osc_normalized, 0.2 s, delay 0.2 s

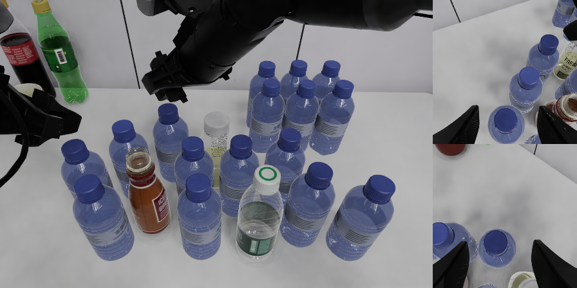R 393 42 212, 50 47 -73, 68 -73 0, 53. L 308 183 219, 65 -27 -71, -40 -92 -1, 53. Camera 34 -16 440, 72 0 -70, 1 -100 1

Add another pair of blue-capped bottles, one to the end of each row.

[0.011, 0.014, -0.028, 0.000, 0.000, 0.000, -0.07, 0.005, -0.002, -0.011, -0.002, 0.002, 0.005, -0.07]
